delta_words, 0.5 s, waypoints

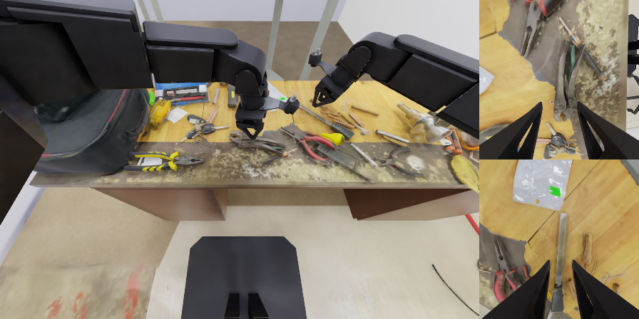R 259 358 426, -18 97 17, 71 0 71, 34. L 45 357 311, 14 99 -2, -25 1 -97, 56. Base. Camera 418, 0 87 50, 100 0 0

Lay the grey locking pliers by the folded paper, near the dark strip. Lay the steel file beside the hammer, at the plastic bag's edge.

R right 0 tipaway 0 close 1 L near 4 open 1 B500500500
